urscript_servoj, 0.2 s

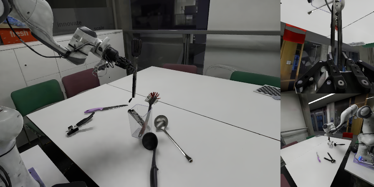R joints 33 3 -19 -119 -66 118 105, 626 -34 379, 39 -76 -52, 85 52 -11, 29. Camera 28 -656 639, 65 64 -42, 68 -73 -6
servoj([0.5694, 0.0598, -0.3380, -2.0696, -1.1576, 2.0610, 1.8400])
rq_move(172)

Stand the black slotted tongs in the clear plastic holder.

servoj([0.5843, 0.0358, -0.3311, -2.1082, -1.2755, 1.9685, 2.0277])
rq_move(255)
